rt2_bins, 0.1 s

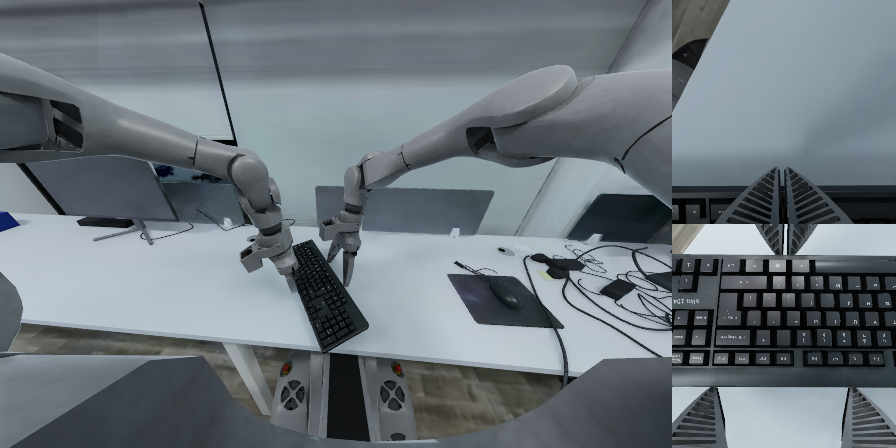R 256 21 69, -9 19 -98, 89 45 0, 119. L 185 165 62, 6 -11 -99, 89 45 0, 4. Base. Camera -238 25 557, 86 0 -51, 0 -100 0

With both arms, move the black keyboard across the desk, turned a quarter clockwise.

0 129 133 128 129 128 120 2 134 135 127 128 128 120 246 128 128 128
